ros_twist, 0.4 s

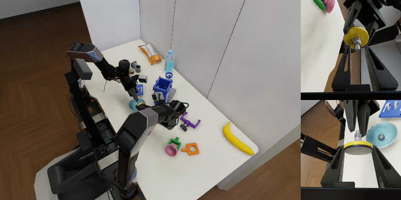R 226 -98 148, -20 93 -31, 87 2 -50, 47. L 227 -49 152, -6 -99 -12, -26 -10 96, 26. Camera -15 -563 831, 34 54 -77, 85 -53 0

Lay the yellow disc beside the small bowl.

right_twist: {linear: {x: 0.000, y: 0.000, z: 0.000}, angular: {x: 0.00, y: 0.00, z: 0.00}}
right_gripper: {position: 0.004}
left_twist: {linear: {x: -0.002, y: -0.027, z: -0.003}, angular: {x: 0.00, y: 0.00, z: 0.00}}
left_gripper: {position: 0.025}
